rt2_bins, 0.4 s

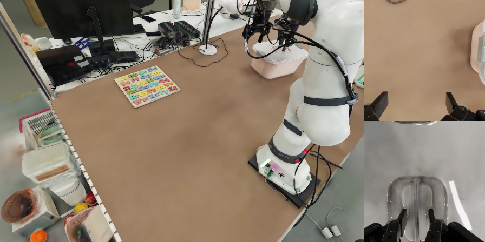R 436 -127 157, 1 -4 -100, 96 -27 2, 36. L 458 209 270, 0 -1 -100, -26 -96 1, 88. Camera -56 1134 766, 48 -44 -76, -62 -78 6

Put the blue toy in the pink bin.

0 128 128 158 127 128 129 34 128 128 128 128 128 128 0
